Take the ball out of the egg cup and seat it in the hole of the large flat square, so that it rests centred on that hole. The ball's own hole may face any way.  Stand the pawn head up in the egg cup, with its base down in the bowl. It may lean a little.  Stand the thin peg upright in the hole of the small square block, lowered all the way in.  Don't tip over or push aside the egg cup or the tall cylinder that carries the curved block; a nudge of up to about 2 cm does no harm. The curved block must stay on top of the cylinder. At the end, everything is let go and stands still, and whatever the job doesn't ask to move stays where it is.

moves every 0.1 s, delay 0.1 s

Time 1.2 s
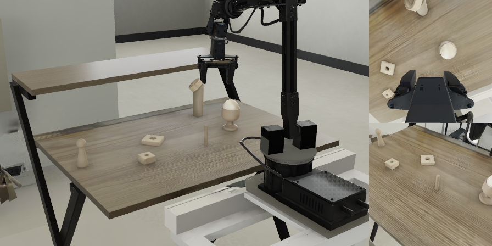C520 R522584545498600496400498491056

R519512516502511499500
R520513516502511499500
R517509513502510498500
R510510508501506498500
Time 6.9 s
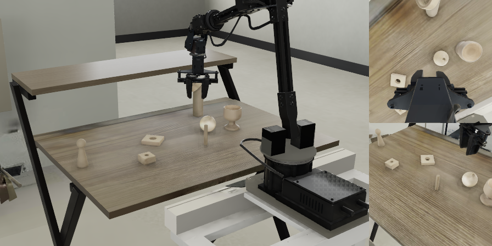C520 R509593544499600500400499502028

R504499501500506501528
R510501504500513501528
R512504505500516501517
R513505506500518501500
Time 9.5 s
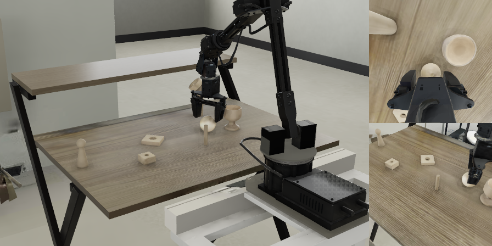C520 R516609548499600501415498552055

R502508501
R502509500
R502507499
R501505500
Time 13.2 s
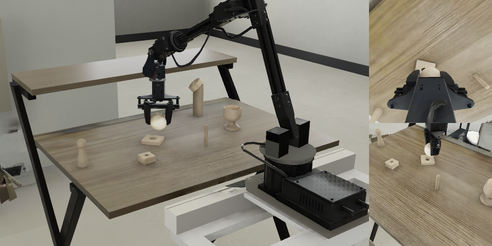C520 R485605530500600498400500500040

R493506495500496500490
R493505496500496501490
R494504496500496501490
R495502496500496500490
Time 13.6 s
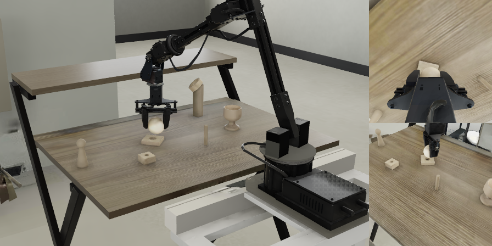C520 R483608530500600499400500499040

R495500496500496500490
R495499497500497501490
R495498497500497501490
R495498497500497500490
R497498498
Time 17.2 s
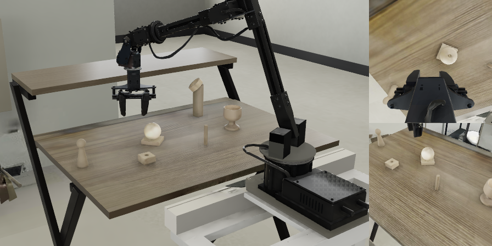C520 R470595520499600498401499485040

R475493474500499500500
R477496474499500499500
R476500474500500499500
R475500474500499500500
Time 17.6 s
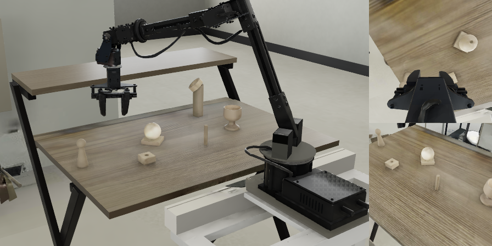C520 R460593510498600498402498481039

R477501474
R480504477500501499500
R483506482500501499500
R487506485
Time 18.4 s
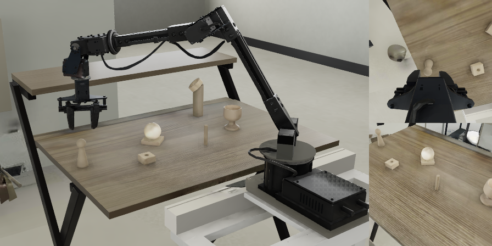C520 R447596496498600497403498475039

R499507499500504499500
R499506498500504499500
R499506498500504500500
R498507498501503500500
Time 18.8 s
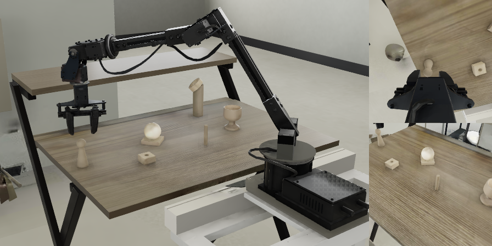C520 R446598495500600497403499475039

R499505499501503500500
R499502500500504500500
R500500501500504500500
R501500501500504499500
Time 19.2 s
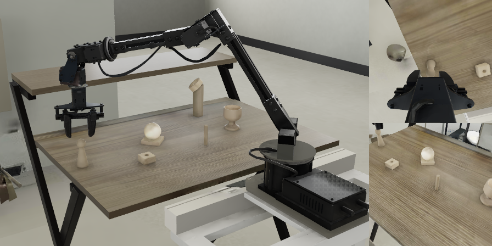C520 R445599495499600497403498475039

R501500501500504499500
R501500501500504499500
hold
hold
R501506501
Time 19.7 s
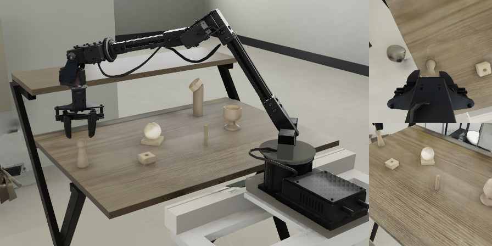C520 R445600495499600497403498477039

R501511500
R500512500
R501509500
R501508500
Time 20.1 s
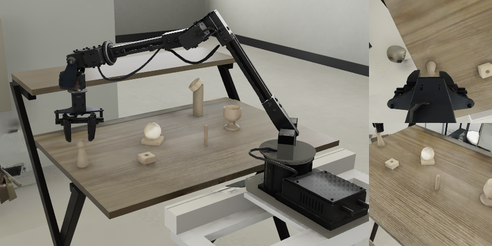C520 R445602495499600497403498478039

R500507500
R501508500
R501507500
R500506500
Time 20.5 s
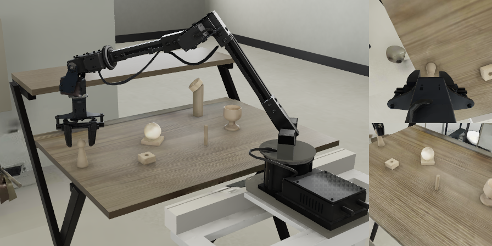C520 R445605495499600497403498478039

R500505500
R501503501500500500472
R501502501500500500472
R500501500500500500484
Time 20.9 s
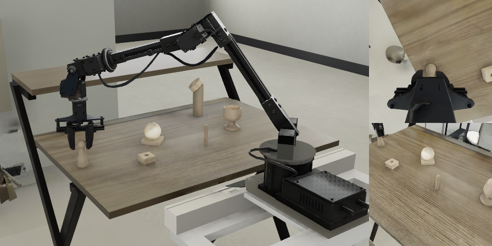C520 R445606495499600497403498478023

R500500500500500501492
R500500500500500501492
R500500500500500500492
hold
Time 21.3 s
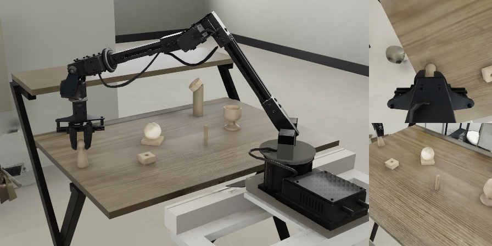C520 R445606495499600497403498478019

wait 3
R502488501
R504476503
R517470512500498500490
R529466519501496501490
R533470525501496502490
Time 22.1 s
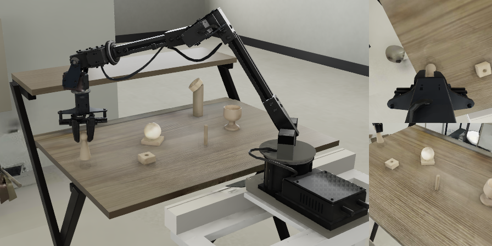C520 R449600496499600497402498478019

R533479526500494501490
R532483524500494500490
R520487515500495501490
R520489515500495501490
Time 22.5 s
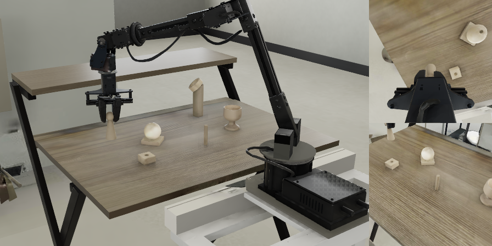C520 R461593505499600498403499476019

R527490518500492500490
R532488522500493500490
R522489517500495501490
R522491516500495501490
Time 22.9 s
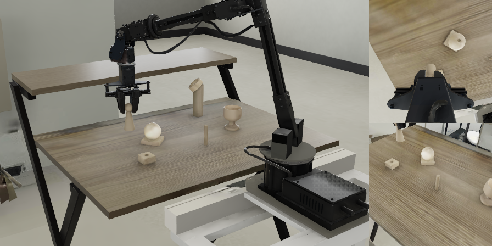C520 R470591511500600498404500471019

R527492517500492501490
R531490521501492501490
R522491517501495501490
R522493516500495501490
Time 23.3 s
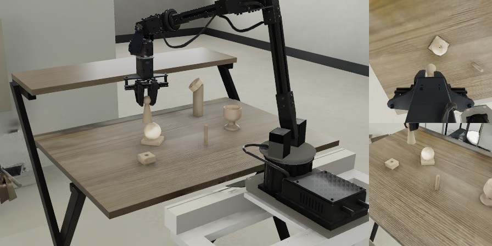C520 R480588518500600498406500466019

R527493518500492501490
R533492521500493501490
R523493515501495501490
R522494515501495501490
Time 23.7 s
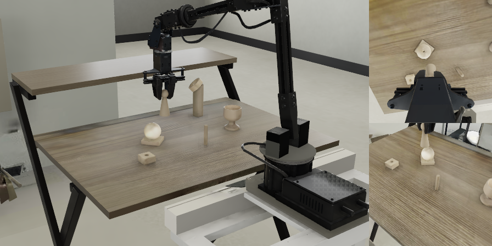C520 R490587525500600498408500461019

R527494518500492501490
R532494521500493501490
R524495515500496500490
R523496514500496500490
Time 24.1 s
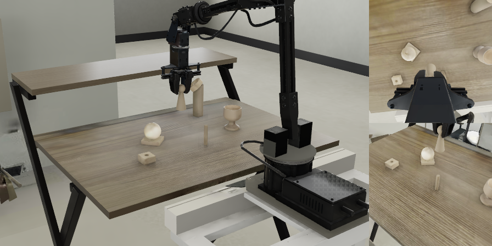C520 R500586532500600499410500456019

R528495517500493501490
R533495521500494501490
R524496515500496501490
R523497513500496501490
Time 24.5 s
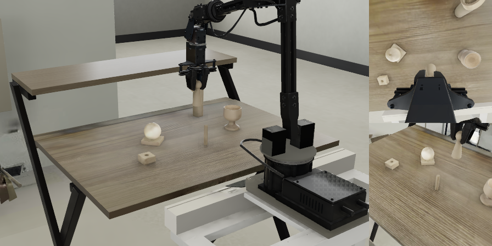C520 R510585539500600500412500453019

R527498516500494500490
R532498520500494500490
R524498514499496500490
R522500513499497500490
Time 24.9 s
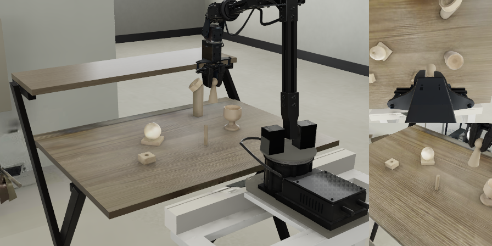C520 R520585544501600500414501449019

R522502513499495500490
R523502514499496501490
R520502512500497501490
R515501509500497500490
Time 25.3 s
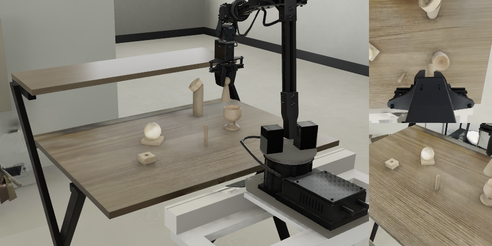C520 R528586549501600500414501448019

R509503506500496501490
R506505505499496501490
R506506503499496500490
R505505503500496501490
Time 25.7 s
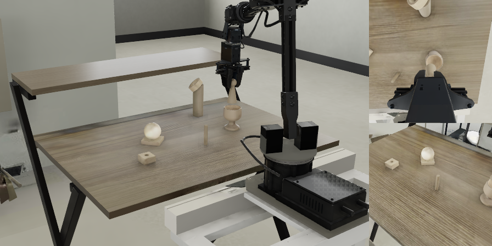C520 R531588551501600498414500449019

R505504504500496501490
R505505504500496501490
R505506503500496501490
R503503501500496501490
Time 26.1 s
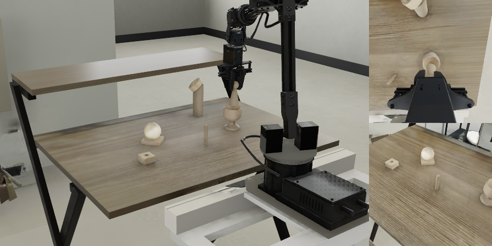C520 R533590553501600499414500448019

R501500501500496500490
R500499501500496501490
R500499501500496501490
R500499500500496500490
R500500500500496501490
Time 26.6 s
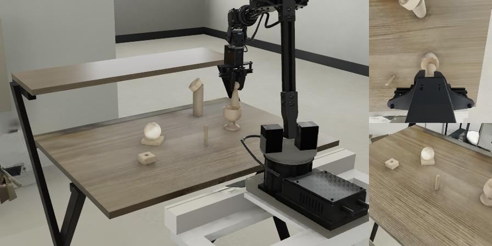C520 R533590553501600499415500448019

hold
R498504500
R497508501
R496509501
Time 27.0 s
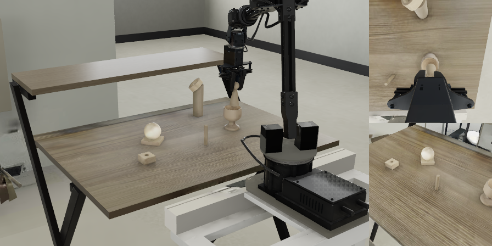C520 R533590554500600500416500446019

R496508500
R497508499
R497508499
R497508499
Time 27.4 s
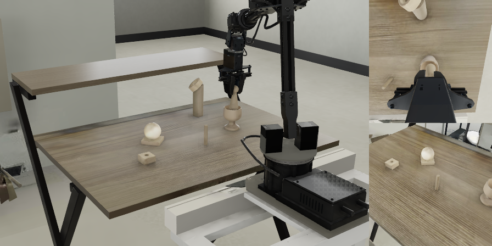C520 R533593554500600501416500446019

R497506499
R497505499
R497503499499500500518
R497502499499500500518
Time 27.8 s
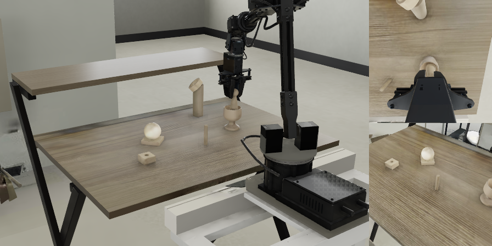C520 R533595554500600500416500446021

R497501499500500500513
R497500499
R498500499
R497500499
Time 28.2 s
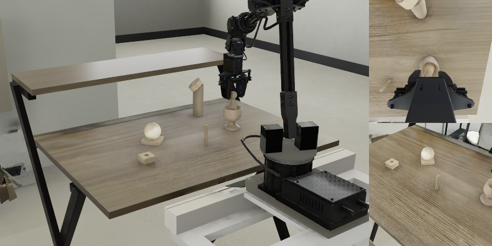C520 R533596554500600500416500446036

R498500499
hold
hold
hold
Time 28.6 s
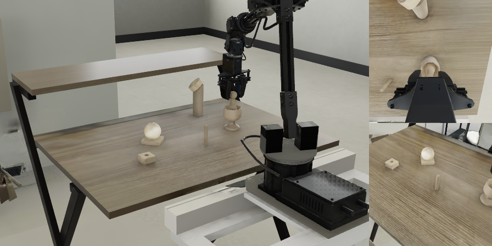C520 R532596554500600500416500445036

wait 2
R499488502
R499477504
R497475497499496500500
R494474492501492500500
R489481483501486500494
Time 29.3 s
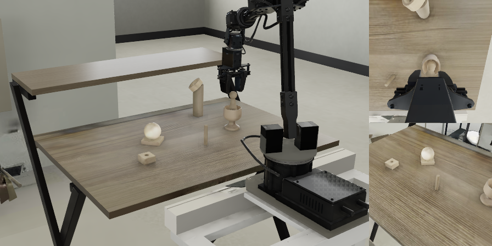C520 R531589553501600498417499444036

R485488478501480500494
R485493477501479500500
R487498477500479500500
R488500478500479500500
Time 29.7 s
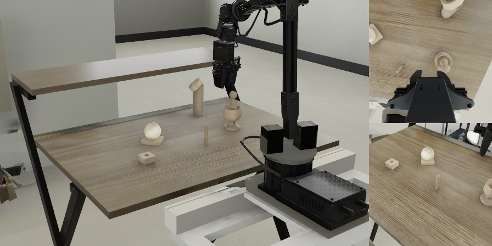C520 R526586545501600499432499427031

R489501481501479500500
R489503481501479500500
R488503481501480500500
R488506480501480500500
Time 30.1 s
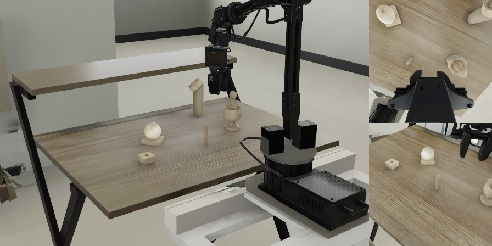C520 R521588537501600499454499411031

R488507481501479500500
R489511480500479500500
R490513483500481500500
R493510487500486500500
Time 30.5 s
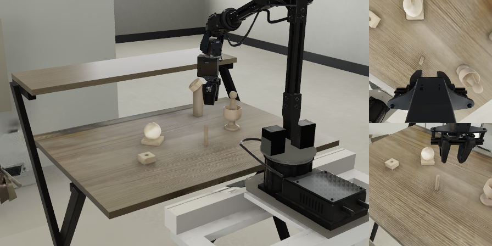C520 R517592529501600499479500402031

R495510493501492500500
R497511496501495500500
R499511496500495500500
R499509497500496500500
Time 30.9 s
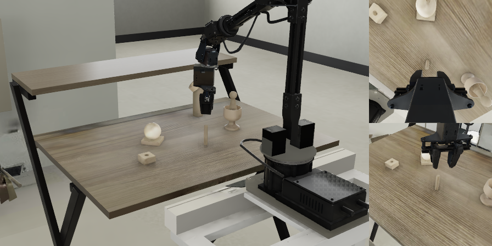C520 R515596527501600501487501401031

R499508498499496500500
R499508498499496500500
R499509498499496500500
R499509497499496499500
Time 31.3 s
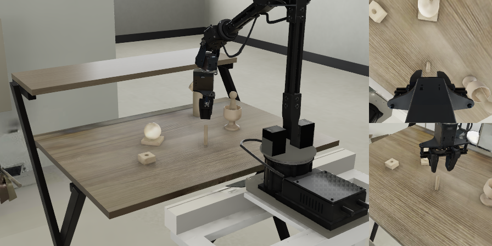C520 R514599526500600501489501401031

R499507498500497499500
R500504499500497499500
hold
hold
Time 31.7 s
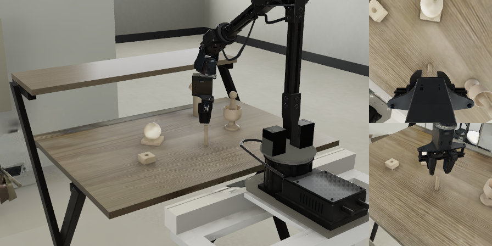C520 R514601525500600501491501400031

hold
R502507500
R503511501
R504512500
R504509501
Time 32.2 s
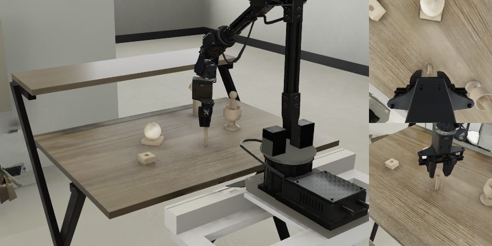C520 R514604525500600501492501400031

R503507501
R502507501
R503508501
R503506501
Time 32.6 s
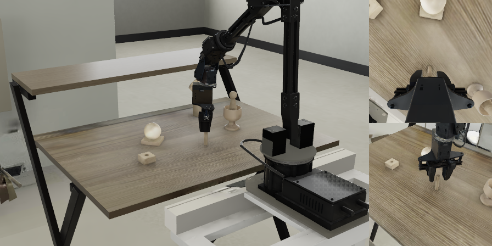C520 R514607525500600501493501400031

R502505500
R502505501
R502503501500500500470
R502501501499499500470
